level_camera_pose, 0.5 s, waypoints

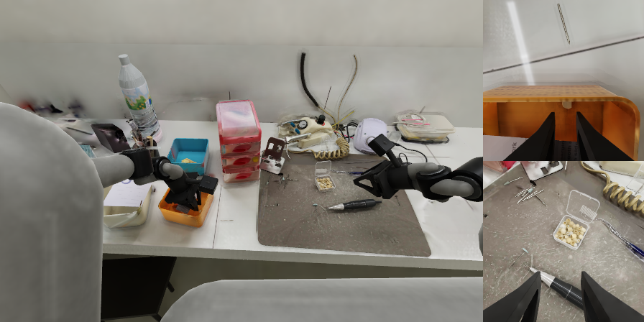R 327 506 422, -43 71 55, 79 0 62, 35. L -138 601 401, 33 94 -9, -25 0 -97, 18. Base. Camera 647, 0 72 70, 100 1 0
R582626355457571555579500562035 L465650350533594491475500403018 B500500500

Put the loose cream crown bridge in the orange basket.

R582626355457571555579500562036 L465641350535593492475501403018
